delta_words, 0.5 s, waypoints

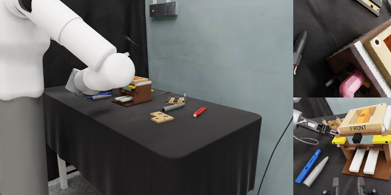R -188 247 1120, 29 28 92, 86 34 -38, 30. L -133 299 1340, 63 71 -32, 11 -48 -87, 20. Camera 360, 0 26 97, 100 1 0

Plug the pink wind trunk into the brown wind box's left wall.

R right 0 open 1 L right 3 down 4 away 5 tipaway 12 tipright 13 close 20
